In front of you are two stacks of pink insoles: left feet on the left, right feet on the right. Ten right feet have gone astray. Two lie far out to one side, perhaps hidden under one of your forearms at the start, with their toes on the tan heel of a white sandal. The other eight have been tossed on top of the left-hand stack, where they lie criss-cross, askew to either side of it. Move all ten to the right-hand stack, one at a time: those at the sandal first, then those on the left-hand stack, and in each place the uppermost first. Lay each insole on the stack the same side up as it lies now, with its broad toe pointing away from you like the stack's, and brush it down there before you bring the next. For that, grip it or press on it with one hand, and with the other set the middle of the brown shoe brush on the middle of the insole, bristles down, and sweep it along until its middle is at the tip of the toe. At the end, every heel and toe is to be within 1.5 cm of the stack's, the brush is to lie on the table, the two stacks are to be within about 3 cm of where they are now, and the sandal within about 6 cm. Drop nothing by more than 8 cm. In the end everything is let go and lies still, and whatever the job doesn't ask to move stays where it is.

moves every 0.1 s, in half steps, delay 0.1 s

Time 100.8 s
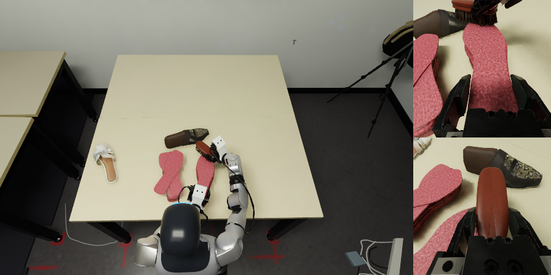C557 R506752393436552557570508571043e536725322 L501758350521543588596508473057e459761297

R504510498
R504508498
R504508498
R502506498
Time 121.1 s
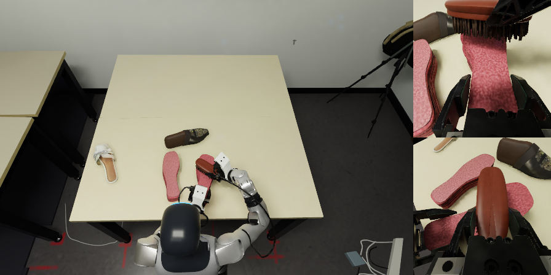C557 R507743364430554547558506581043e556731307 L502757349523542588596507471057e459761297

L493494505
L495496505
L496496502
L498496502
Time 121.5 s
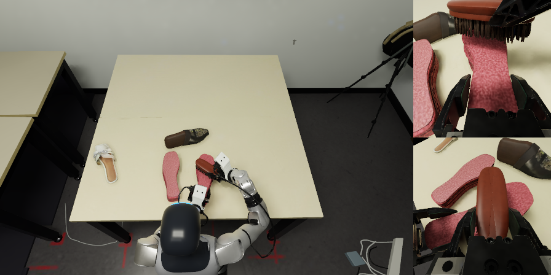C557 R507743364430554547558506581043e556731307 L501757349522541588596507473057e459761297

hold
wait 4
R489510491500496500490
R478522485500494500490
R476532485500494500490
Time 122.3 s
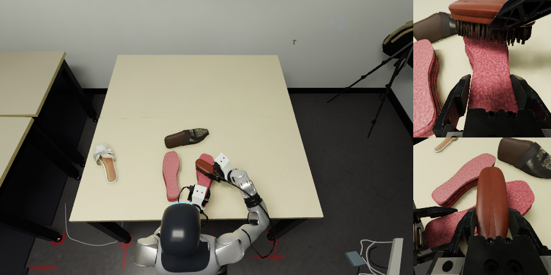C557 R507744363429554546558507581043e556732307 L501756350522541589596507473057e459761297

R480536488
R489532495
R496528498
R499518508
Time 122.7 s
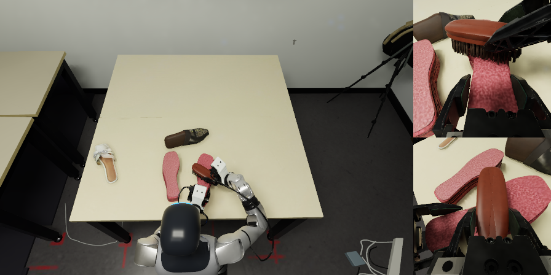C557 R503749361427552544556507583043e555736306 L501756350521541589596507473057e459761297

R502516516
R506516532498506496490
R510516545498510496490
R512516563496514497490
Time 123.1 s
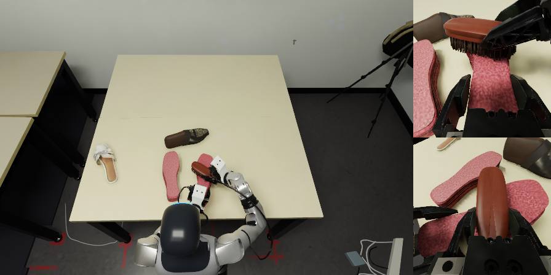C557 R503749365427551545556507582043e554735307 L501756350521541589596507473057e459761297

R515516575495516495490
R516516583495516495490
R518518584495516495490
R518518580495516495490
